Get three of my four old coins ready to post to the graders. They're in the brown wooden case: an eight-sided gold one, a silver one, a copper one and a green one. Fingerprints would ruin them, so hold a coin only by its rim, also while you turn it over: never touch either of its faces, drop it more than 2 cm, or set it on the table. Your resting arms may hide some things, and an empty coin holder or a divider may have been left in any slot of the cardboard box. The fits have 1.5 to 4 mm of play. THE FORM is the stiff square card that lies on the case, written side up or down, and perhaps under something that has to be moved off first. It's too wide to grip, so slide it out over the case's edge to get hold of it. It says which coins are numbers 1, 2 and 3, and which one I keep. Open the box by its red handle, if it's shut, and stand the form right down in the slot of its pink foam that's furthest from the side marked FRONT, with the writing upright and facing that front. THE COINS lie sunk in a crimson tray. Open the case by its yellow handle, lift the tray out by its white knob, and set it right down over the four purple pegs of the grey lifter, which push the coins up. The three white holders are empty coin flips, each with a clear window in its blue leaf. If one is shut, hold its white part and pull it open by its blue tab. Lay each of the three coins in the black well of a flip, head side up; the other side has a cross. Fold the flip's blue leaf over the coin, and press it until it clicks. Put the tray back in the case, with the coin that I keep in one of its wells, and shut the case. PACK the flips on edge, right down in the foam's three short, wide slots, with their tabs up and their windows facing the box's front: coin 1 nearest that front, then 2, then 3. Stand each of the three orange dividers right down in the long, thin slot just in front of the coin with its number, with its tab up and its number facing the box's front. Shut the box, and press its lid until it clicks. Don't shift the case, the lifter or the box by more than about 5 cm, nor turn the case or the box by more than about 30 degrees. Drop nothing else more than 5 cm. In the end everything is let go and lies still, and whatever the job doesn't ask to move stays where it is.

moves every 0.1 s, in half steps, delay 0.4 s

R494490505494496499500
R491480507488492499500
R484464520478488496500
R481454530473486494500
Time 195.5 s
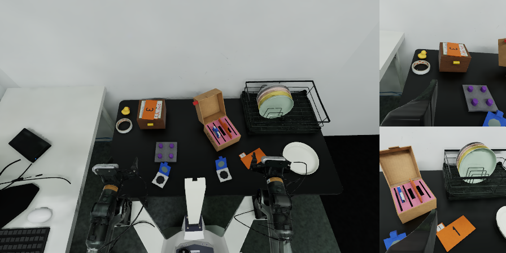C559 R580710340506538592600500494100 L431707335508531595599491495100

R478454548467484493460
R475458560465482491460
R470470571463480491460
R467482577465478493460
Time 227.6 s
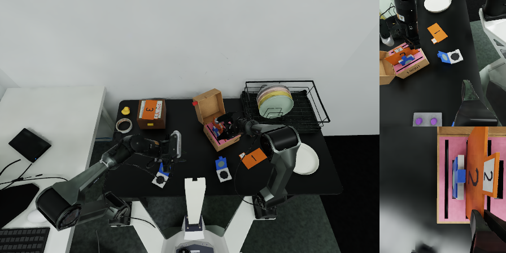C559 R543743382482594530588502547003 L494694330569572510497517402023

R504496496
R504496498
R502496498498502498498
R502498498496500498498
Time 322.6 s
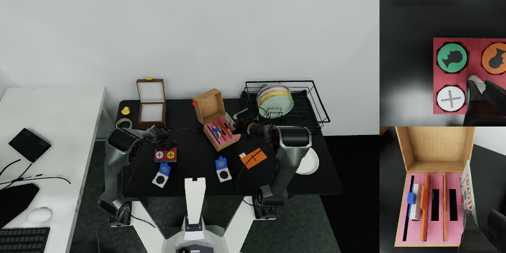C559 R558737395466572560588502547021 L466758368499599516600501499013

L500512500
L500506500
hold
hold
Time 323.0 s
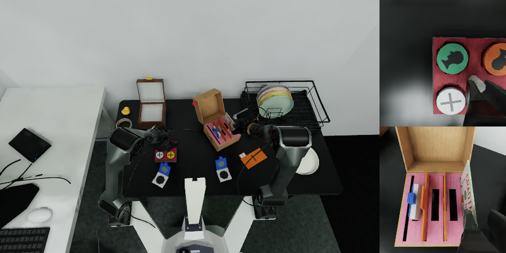C559 R558737395466572560588502547021 L466760368499599516600501499013

hold
L498502500500502500514
L500502500500502500506
hold
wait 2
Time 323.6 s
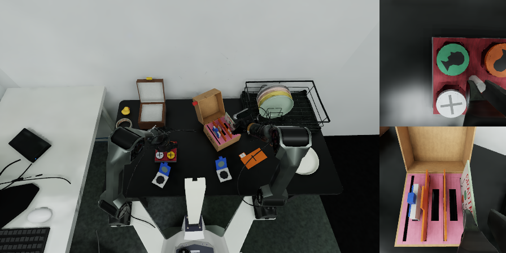C559 R558737395466572560588502547021 L466761368499599516600501499014

hold
hold
hold
hold
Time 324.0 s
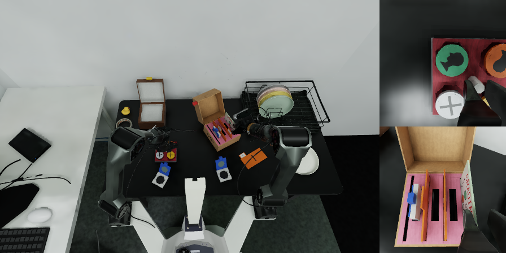C559 R558737395466572560588502547021 L466761368500599516600500499019

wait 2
R503482490505498491500 L500482496
R508464479510496483500 L499464492500498500500
R515446468515492470509 L503446490495488494500
R519438464519490462509 L509438487491480489500
R521444466516488456505 L521442486484472481540
R524452472514486455500 L529448489480466476540
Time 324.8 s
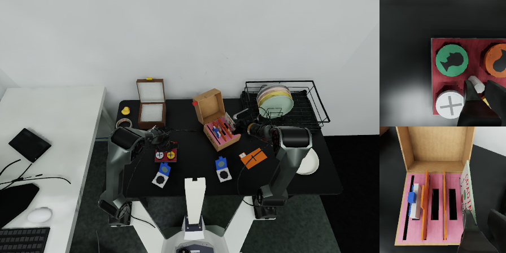C559 R559734393468572561588498548021 L466760368500599517600501498019

R522464482508486453500 L533450493479462472540
R521472490504484451500 L537452491477462470526
R516480497496482452500 L537450493477462468513
R512480505494480452500 L539450492477462468500
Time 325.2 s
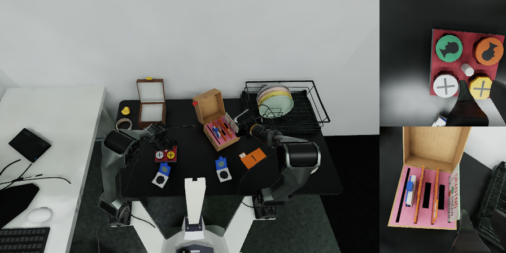C559 R563724388480571567581474552030 L468752365505599509599494510051

R507484509490478457500 L539448492479460468500
R501488510486476459500 L539448492479460470500
R490492505481472464500 L539448492479460470500
R486500501477470466500 L540446494477460470500
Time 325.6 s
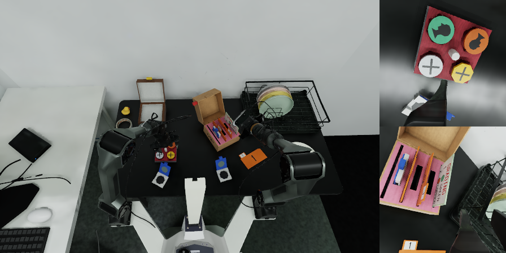C559 R566721387494575565566454560030 L473746363519598498593482533076

R480504496473468468500 L540446494477460468500
R475506492471468471500 L540446494477460468500
R469508489471466472500 L540446494477460468500
R465508487472464476500 L537446493475458468500
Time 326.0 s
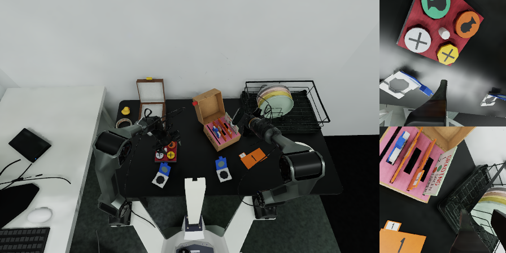C559 R566719388502581559544447572030 L478741361534594492580475554076

R459510486470462481500 L537448489475460470500
R455510486470460483500 L537448489475460468500
R449512487468458485500 L537448489475460468500
R445514489469458487500 L535448489475460468500
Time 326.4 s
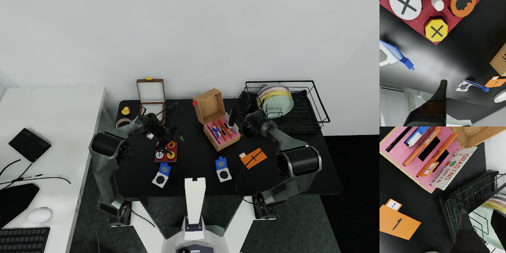C559 R563719386506588547521453586030 L484734360551586491562471573076

R441520493469458491500 L531452491477464472500
R437526496469458493500 L530456493480470476500
R434534502467458495500 L520466496486480483500
R430542506467458495500 L512476499493488489500
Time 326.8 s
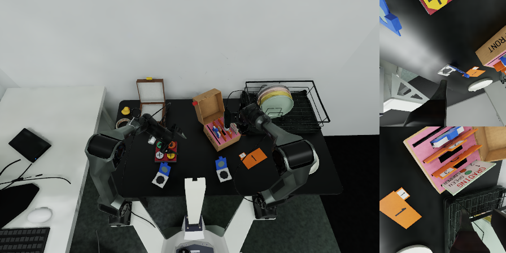C559 R556720385505594533497467594030 L489728358565576493540474588076

R432548508470462497500 L506482499497494492500
R440548507474466498500 L504484500497498494500
R450544505478474500500 L504484500
R460534502482480500500 L504484500
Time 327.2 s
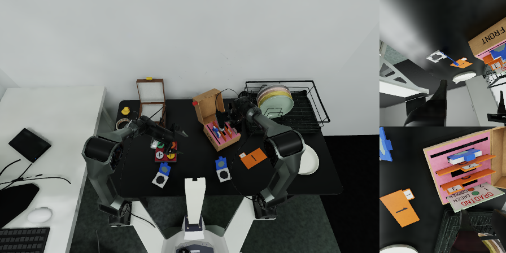C559 R547724386503598518475483595030 L492724357571570496527478594076

R468528501486484499500 L504486502
R472524501488486501500 L504490502
R476522498490488501500 L502494502
R478520496490490501500 L502496504
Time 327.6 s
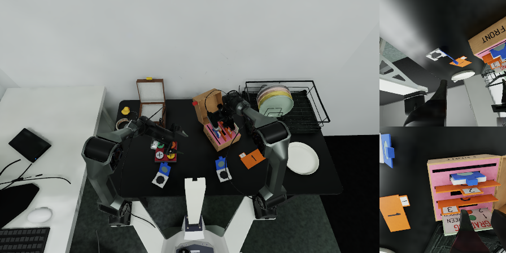C559 R539731388502600508460494591030 L492724357572569496526479594076

R478520496492492501500
R478518496492492501500
R478518498492492501500
R482516496492494501500
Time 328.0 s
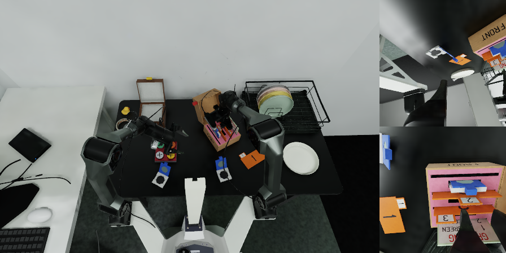C559 R537734389502600503455498589030 L493723357573568496526479594076

R486510495494496501500
R489506493494496501500
R489504493
R489504493
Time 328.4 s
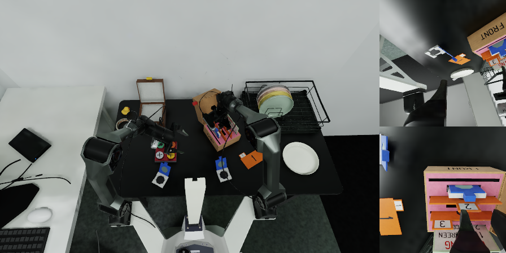C559 R535737390502600501452500588030 L493722357573568496526478594077

R489506493
R491504493
R496502496
hold
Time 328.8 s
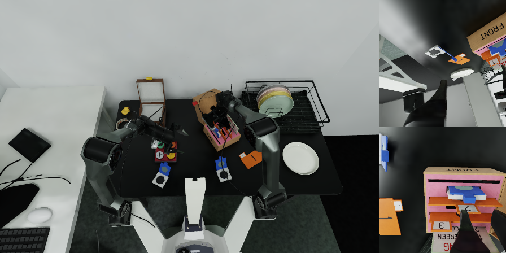C559 R534737390502600500452501587030 L493722357573568496526478594077

hold
hold
hold
R502510502
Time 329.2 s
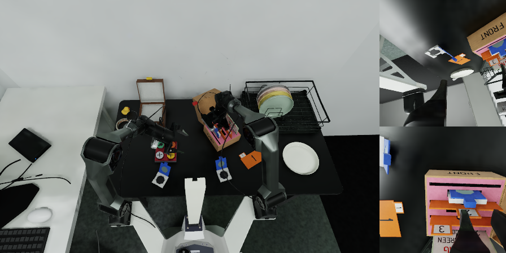C559 R533738389501600499451502587030 L493722357573568496526478594077

R506520501500502500500
R504526502
R502528502
R502528504
R502522504
R502520502
R502520502
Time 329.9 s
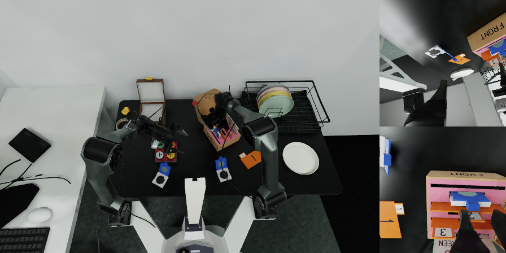C559 R534740388502600497451503587030 L493722357573568496526478594077

R504520502
R504516502
R504514502
R504510502
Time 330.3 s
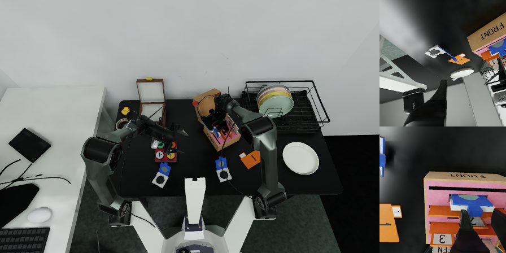C559 R534743388502600497451503587030 L493722357573568496526478594077

R504508502
R504506502502502502470
R504506500500502502470
R504502502500502500484
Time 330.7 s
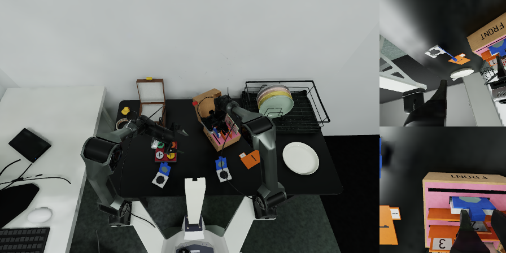C559 R534745389502600498451503587030 L493722357573568496526478594077

R504502502500502500485
R502502502500502500485
hold
hold
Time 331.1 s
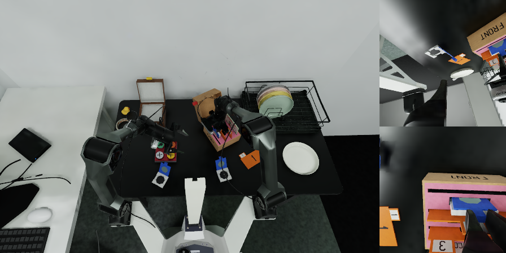C559 R534745388501600498451503587016 L493722357573568496526478594077

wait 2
R502492500 L500484504499494494500
R502480500 L501468508497490486500
R502466500 L499444514494484476500
R502452500 L499426516491480469500
R500440502 L502418518491478467500
R500432502 L503418516491478465500
R500438500 L515438511491482471500
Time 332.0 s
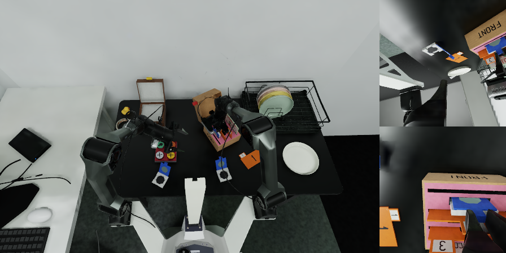C559 R534745388501600497451503587016 L493719359577564498520479596077

R500444500 L525454508492486477500
R493446489503504510490 L531480505495492484500
R484442477502508520490 L534496499497498492500
R472432462499512532490 L526504498
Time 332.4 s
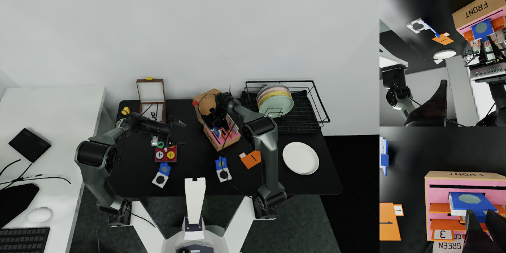C559 R534739389501600497452503587016 L494707363587549506504481598077

R464426455500516540490 L514506499
R459422450500516544490 L506504501
R455418448500518548490 L504502502
R455418448500518548490 L504502502
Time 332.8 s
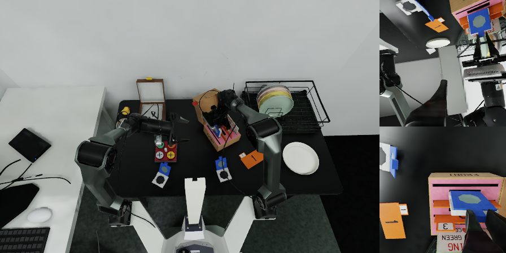C559 R533732386493600497456500590016 L498704363590543507499484599077

R455418448500518548490
R467440467501512534490
R467440467501510534490
R466436463501512536490
